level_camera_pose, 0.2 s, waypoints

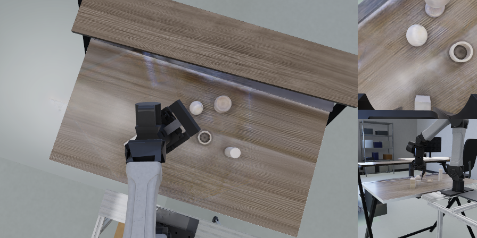R -56 796 27, 27 92 28, 58 8 -81, 52. Camera 848, 0 100 9, 100 0 0
R486699257527592528558508419052

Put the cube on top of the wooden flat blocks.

R486705255527594520557501418052
